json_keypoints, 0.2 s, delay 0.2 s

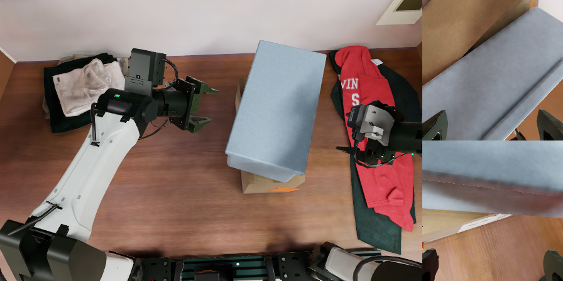R 282 -277 290, 44 54 -72, 89 -34 29, 72. L 378 20 269, 27 -76 -59, 70 -26 66, 70. Camera 71 19 798, 38 0 -93, -4 -100 -2
{"right": {"points": [228.9, -341.8, 376.0, 240.7, -261.5, 276.3, 323.2, -293.3, 303.3]}, "left": {"points": [345.1, 110.7, 340.0, 409.4, 7.9, 298.3, 346.1, 31.7, 239.1]}}

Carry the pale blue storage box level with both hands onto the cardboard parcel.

{"done": true}
